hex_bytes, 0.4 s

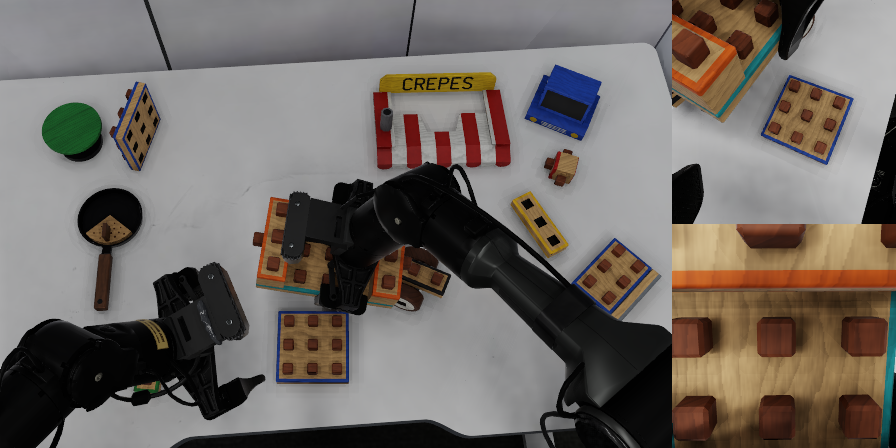R -7 780 297, -37 92 10, 13 -5 99, 95. L -109 743 195, 48 82 31, 41 11 -90, 99. Camera 940, 0 92 40, 100 0 0

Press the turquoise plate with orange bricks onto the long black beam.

8039819A27D77329A5734800800800800800800000
